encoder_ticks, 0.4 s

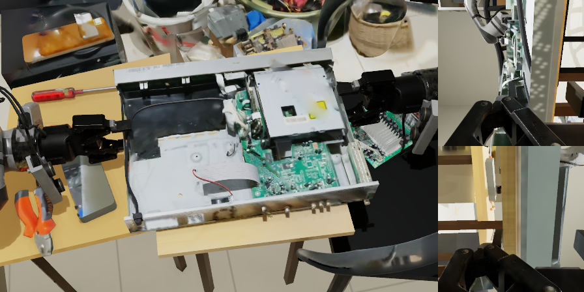R joints 137 -85 -135 -77 30 99 -42, 602 -157 24, -17 99 2, 4 -1 100, 82. L joints 41 62 -20 -102 -62 98 66, 547 246 12, 14 -99 -1, 0 1 -100, 61. Camera -6 29 884, 51 4 -86, 1 -100 -4
3604,1086,509,1176,2390,3180,1569,82,2512,2758,1823,892,1342,3168,2795,61

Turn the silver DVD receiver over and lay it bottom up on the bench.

3602,1105,507,1147,2400,3213,1548,42,2517,2753,1820,880,1334,3174,2799,21
